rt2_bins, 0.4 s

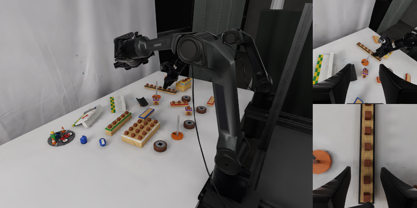R 514 -228 47, 46 4 -89, 8 -100 -1, 50. L 470 98 275, 42 -80 -42, -76 -57 32, 48. Camera -47 715 497, 50 -73 -47, -83 -56 0

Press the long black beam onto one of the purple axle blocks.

0 138 126 119 127 122 129 129 128 128 128 128 128 128 129
